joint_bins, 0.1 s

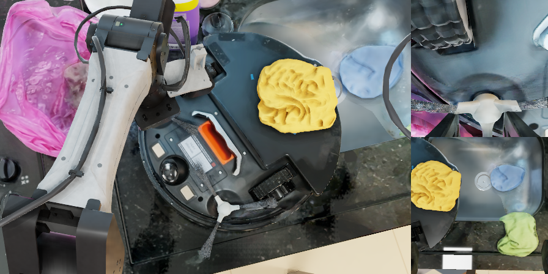R joints -12 78 97 -83 -7 -12, 279 -288 303, 45 3 -89, 3 -100 -1, 98. L joints -24 131 113 -73 0 54, 405 71 63, -1 0 -100, -98 -21 1, 37. Camera 163 40 790, 23 -6 -97, -23 -97 0

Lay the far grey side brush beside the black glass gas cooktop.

128 128 128 128 128 128 255 128 126 128 128 128 128 0
